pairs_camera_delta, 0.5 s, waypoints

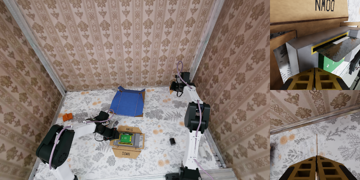R 309 -24 1038, -17 -3 99, 96 24 17, 1. L -113 324 860, 67 55 49, 73 -40 -55, 0. Camera 896, -1 -67 -74

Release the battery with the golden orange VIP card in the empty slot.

R: position x=+0 y=+4 z=+4 rotation rx=-0.8 ry=-0.2 rz=+0.2 grip=-1 | L: position x=-3 y=+2 z=+3 rotation rx=+0.0 ry=-1.4 rz=+0.7
